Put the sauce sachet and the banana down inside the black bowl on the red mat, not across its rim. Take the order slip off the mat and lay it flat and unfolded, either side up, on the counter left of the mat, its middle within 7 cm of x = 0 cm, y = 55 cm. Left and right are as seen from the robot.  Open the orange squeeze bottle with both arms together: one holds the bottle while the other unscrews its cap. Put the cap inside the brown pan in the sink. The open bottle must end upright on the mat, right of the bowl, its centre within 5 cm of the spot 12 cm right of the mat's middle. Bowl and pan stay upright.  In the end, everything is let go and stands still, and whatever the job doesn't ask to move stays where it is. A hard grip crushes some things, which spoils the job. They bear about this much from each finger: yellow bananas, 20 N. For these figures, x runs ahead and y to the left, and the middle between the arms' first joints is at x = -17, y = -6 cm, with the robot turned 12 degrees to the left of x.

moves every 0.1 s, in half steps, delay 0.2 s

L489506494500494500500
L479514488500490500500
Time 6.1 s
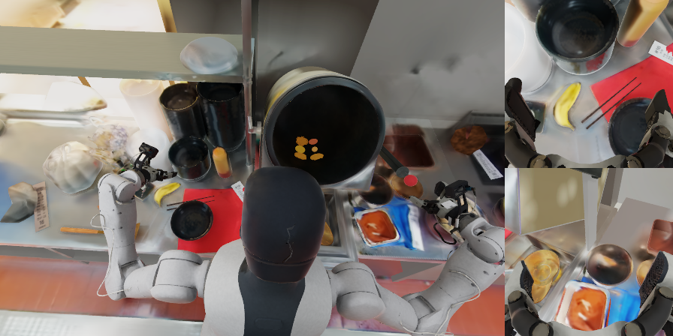C557 R655706357460525588591501542121e634733256 L410735396534559573590500457121e398737283

L452530470498476500500e504508446
L431544458498464500500e513512426
L411560445496456501500
L404568441496452501500
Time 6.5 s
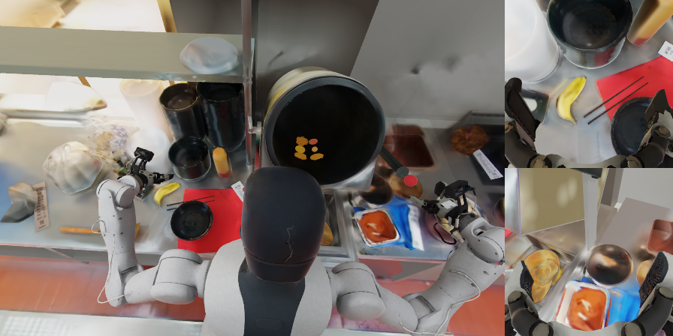C557 R655706357460525588591501542121e634733256 L403738393525559577595500469121e400739277

L396568446496454501500
L396570454496456501500
L390572465496458501500
L389576472496462501500
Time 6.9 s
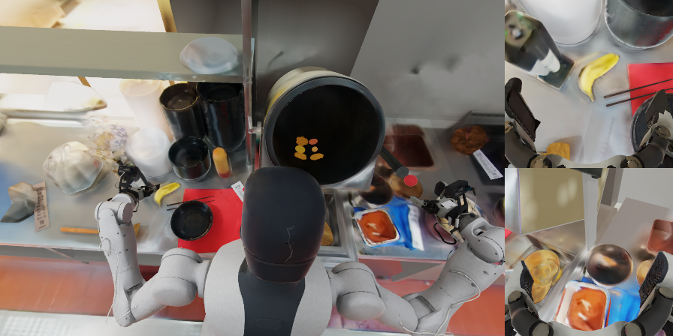C557 R655706357460525588591501542121e634733256 L383751383498561579600501502121e407745265

L387576482494466503500
L388576490494468503500
L391574504494472503495
L392574510492476503495
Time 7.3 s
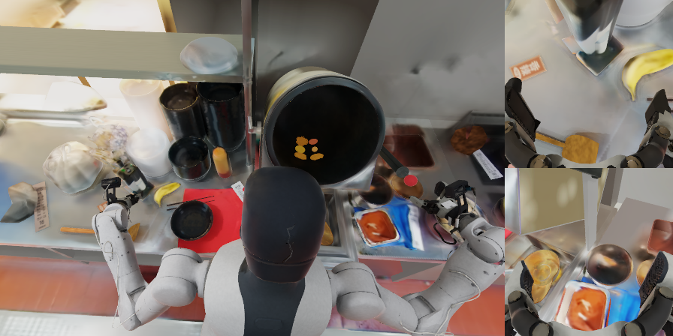C557 R655706357460525588591501542121e634733256 L360766378476563574596504528121e410747265

L389572514492476503494
L389572514492476503500
L403564514494480503500
L417556511494484503500
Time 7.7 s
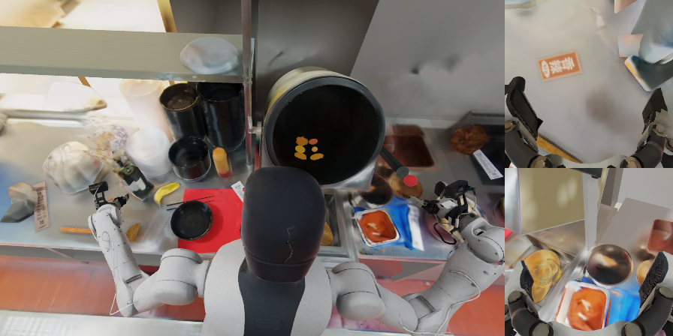C557 R655706357460525588591501542121e634733256 L337782380461565565589508545115e406745274

L443536509496488501500
L465522507498492500500
L483508505
L494502501
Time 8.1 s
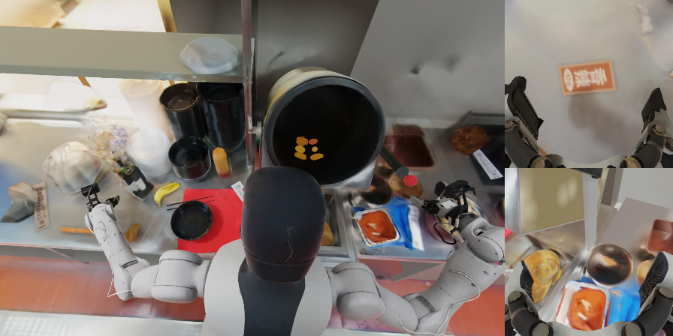C557 R655706357460525588591501542121e634733256 L322791382453567558584511554114e403742285

hold
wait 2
L493508507502500502500
L488516514503500504500
L482532522503500506495
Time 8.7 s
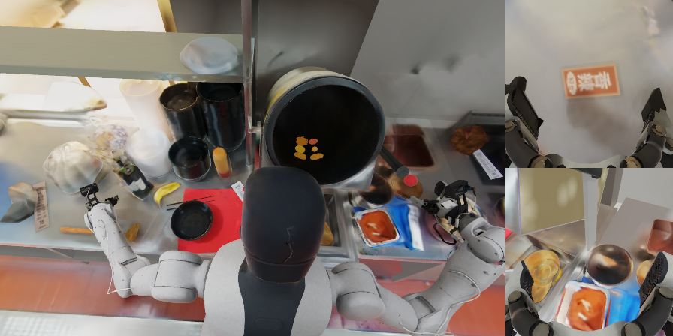C557 R655706357460525588591501542121e634733256 L321792382453566558583512555114e402741287

L477540529505502505495
L480540524505502503494
L485532517502500502495
L494522509502500502494
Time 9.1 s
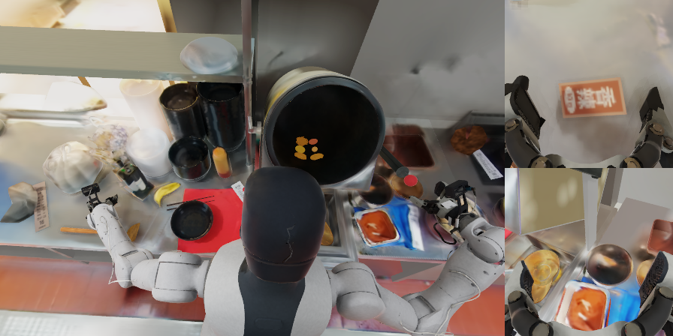C557 R655706357460525588591501542121e634733256 L317798387451562561583513554110e402739294

L499516504
L500514500500500500494
L500510502500500498495
L500506500500500498494
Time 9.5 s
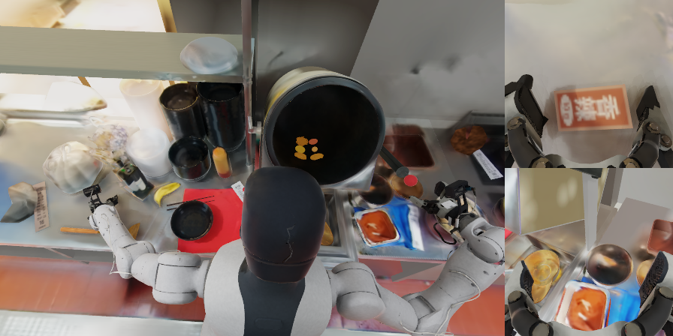C557 R655706357460525588591501542121e634733256 L315803388450561562583513554103e402736300

L502504498498500500494
L502504498498500500494
L502504498498500500494
L504506497500500500494
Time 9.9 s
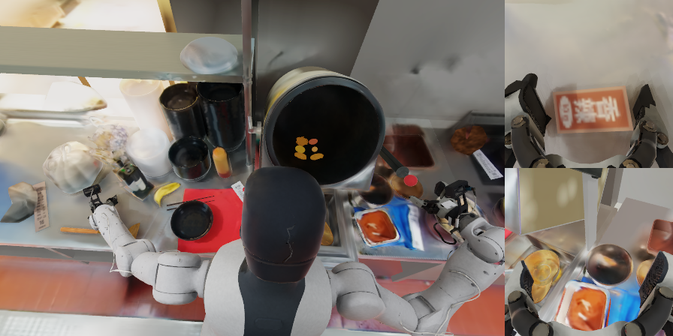C557 R655706357460525588591501542121e634733256 L315803389450561562583513554096e402736301

L502506498500500500494
L502506498500500498494
L502504498498500498494
L507504493498494498494
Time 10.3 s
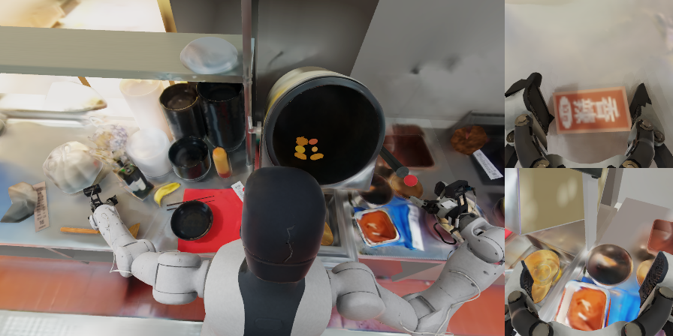C557 R655706357460525588591501542121e634733256 L315803389450560562583513554089e402736301

L512504488498488500494
L521506484498484498495
L529506482497482494495
L533506482497482492507
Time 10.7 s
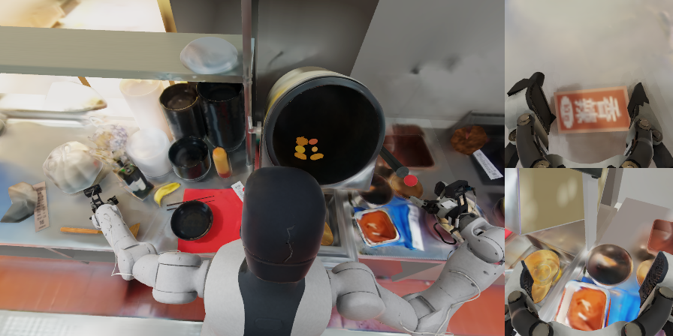C557 R655706357460525588591501542121e634733256 L316803387446561558579514560085e404739298

L533508482497480492500
L531508482494480491500
L533508482494480491500
L533508482494480491500
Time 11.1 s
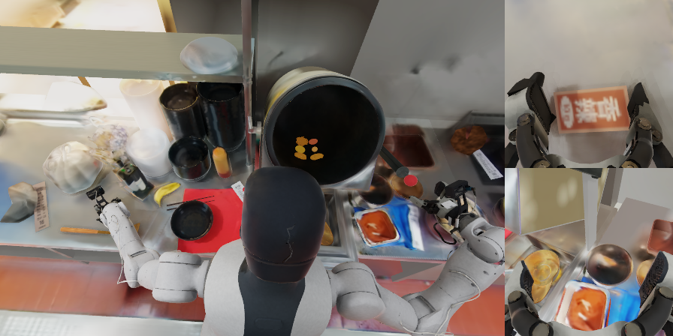C557 R655706357460525588591501542121e634733256 L321803383441565547570512571085e408744294

L533508482496480489500
L535508481495480487500
L535508479495478487500
L535508481497478484500
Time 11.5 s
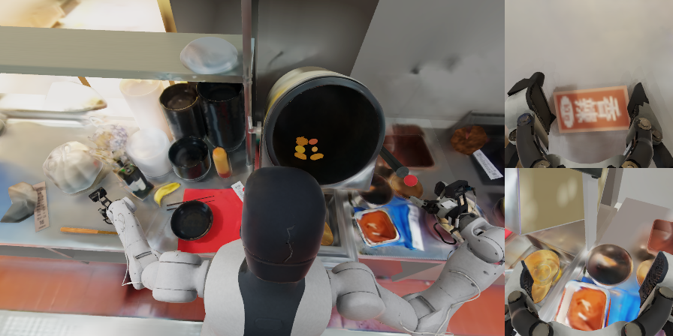C557 R655706357460525588591501542121e634733256 L327803379439571535558511581085e411747293

L536510483497480484500
L535508481497480484500
L537508481497480484500
L532508486497484486500
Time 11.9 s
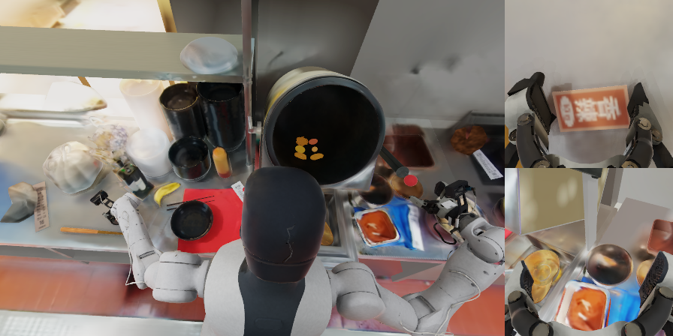C557 R655706357460525588591501542121e634733256 L332804375441577523545508589085e413748294

L527508491498488488500
L518504497499494492514
L510502500499498496506
L505498503500500498509
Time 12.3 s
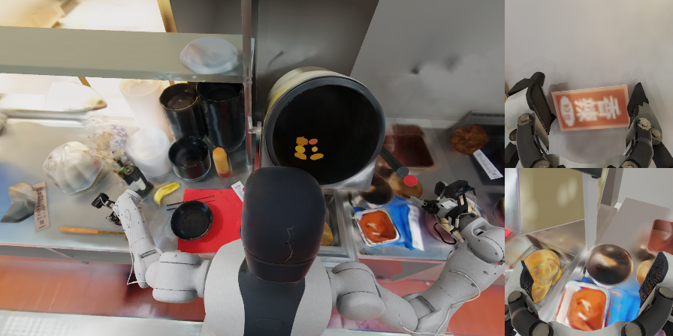C557 R655706357460525588591501542121e634733256 L337804372445582515536507593086e414749295

L503492504
L503480504500504500500
L498468502502506502500
L496466503500526500500
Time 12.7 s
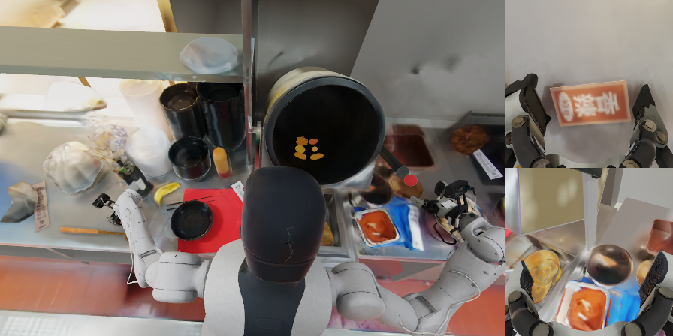C557 R655706357460525588591501542121e634733256 L338804372447583514536507593096e413749294

L500472500498544498500
L497472494496550501500
L499474494496554499500
L499476496496556499500
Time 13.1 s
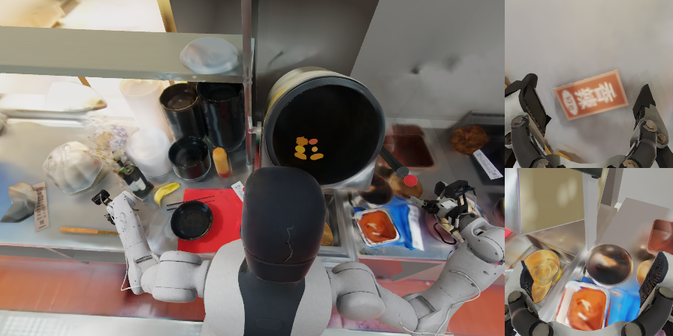C557 R655706357460525588591501542121e634733256 L340799372453584525556507582097e410747288

L497476494496554499500
L497480496498554498500
L497482496498554498500
L497488494496554499495
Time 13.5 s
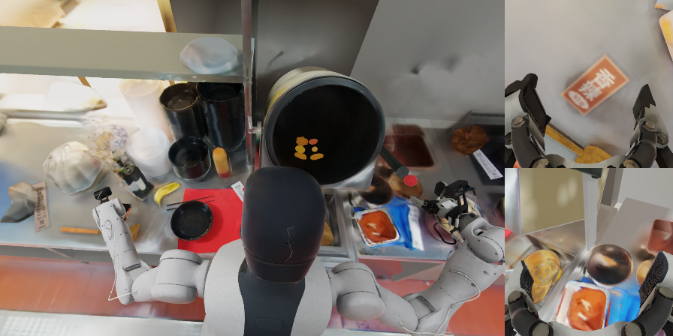C557 R655706357460525588591501542121e634733256 L342796371469587539585508552097e404743281

L497490494496554499495
L497492496496554499494
L499494496496554499494
L500492500498552498494
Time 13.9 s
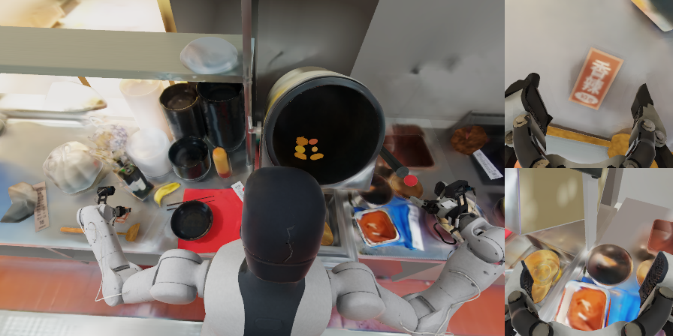C557 R655706357460525588591501542121e634733256 L343794370488588545599507512092e397736280

L498492500498548498494
L496492503498532498494
L497492505498518498494e475450517
L499494506500508500494e480462504
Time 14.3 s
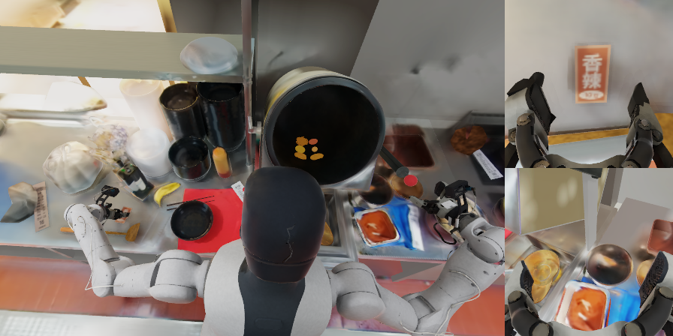C557 R655706357460525588591501542121e634733256 L343794369506590544597505476084e392728284

L493498493496504503495
hold
L499496504
L499494506
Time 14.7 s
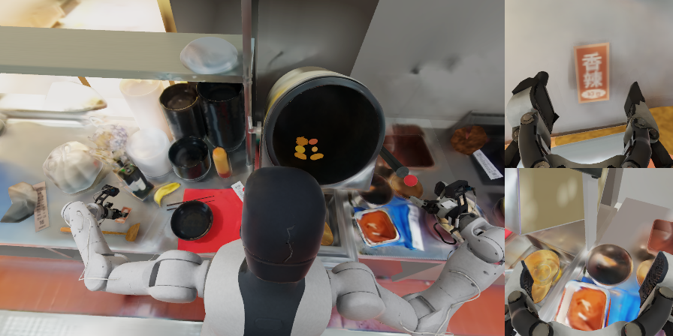C557 R655706357460525588591501542121e634733256 L343794369509590542595504470078e389722286

L501494506
L501494504
L500496502
hold
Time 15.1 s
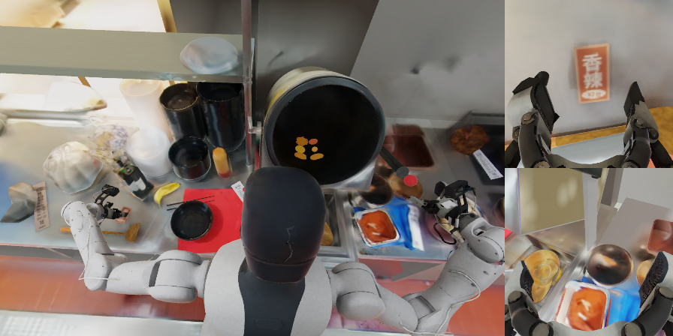C557 R655706357460525588591501542121e634733256 L343794369509590542595504470077e389722287

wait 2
L503516506500496500495
L506530511500494500495
L513544514500494500492
L513546516500494500492e505504515
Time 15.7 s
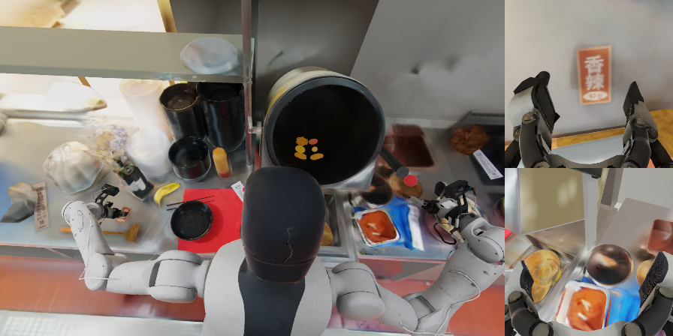C557 R655706357460525588591501542121e634733256 L343795370508590543596505472074e389723287

L510538510500498498492e501496514
L502528498498500500495
L498514498500500500493
L500510498500500500494
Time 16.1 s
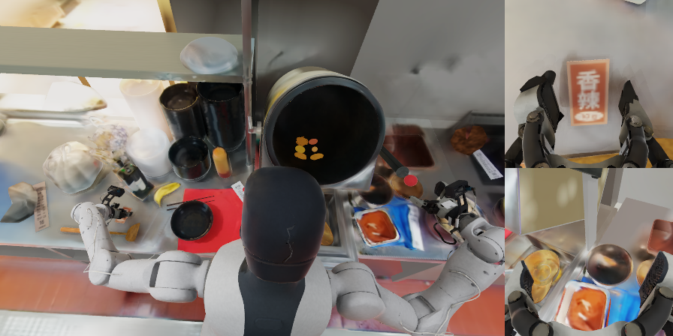C557 R655706357460525588591501542121e634733256 L345803373507590544597505474064e390724290

L500506498500500500492
L502504500500500500492e494486501
L502504498498500500492e492484501
L497504492496500501492
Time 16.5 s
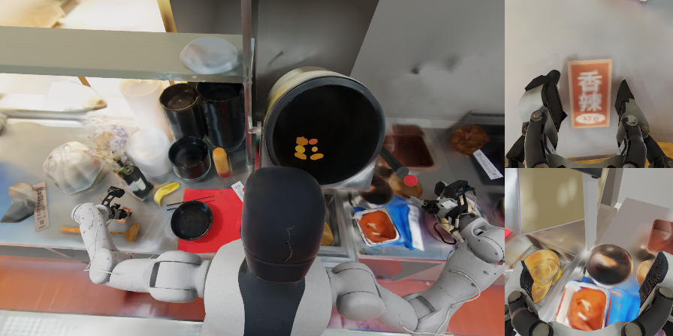C557 R655706357460525588591501542121e634733256 L345804373507589544597505474055e390724291

L500502498498500500492
L500502500500500500492
L502502500500500500492
L500502498500500500495
